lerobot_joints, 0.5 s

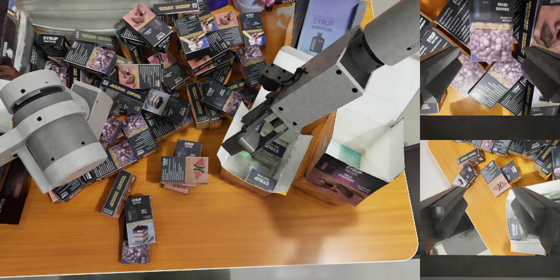R joints 152 -76 -91 -63 54 117 -16, 498 -143 261, -12 49 -86, 75 -53 -40, 48. L joints 27 103 -45 -43 -26 88 -130, 568 107 81, 21 7 -97, 92 -34 18, 62. Camera 353 -82 728, 28 -3 -96, -2 -100 2
{"right_j1.pos": 152.4, "right_j2.pos": -75.8, "right_j3.pos": -90.6, "right_j4.pos": -62.9, "right_j5.pos": 53.6, "right_j6.pos": 116.9, "right_j7.pos": -16.0, "right_grip.pos": 64, "left_j1.pos": 27.3, "left_j2.pos": 103.3, "left_j3.pos": -44.8, "left_j4.pos": -42.9, "left_j5.pos": -26.2, "left_j6.pos": 88.3, "left_j7.pos": -129.5, "left_grip.pos": 84}

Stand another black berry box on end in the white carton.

{"right_j1.pos": 152.9, "right_j2.pos": -77.6, "right_j3.pos": -88.0, "right_j4.pos": -60.5, "right_j5.pos": 51.7, "right_j6.pos": 117.6, "right_j7.pos": -17.2, "right_grip.pos": 67, "left_j1.pos": 27.7, "left_j2.pos": 102.9, "left_j3.pos": -39.3, "left_j4.pos": -39.1, "left_j5.pos": -29.9, "left_j6.pos": 82.8, "left_j7.pos": -130.1, "left_grip.pos": 85}
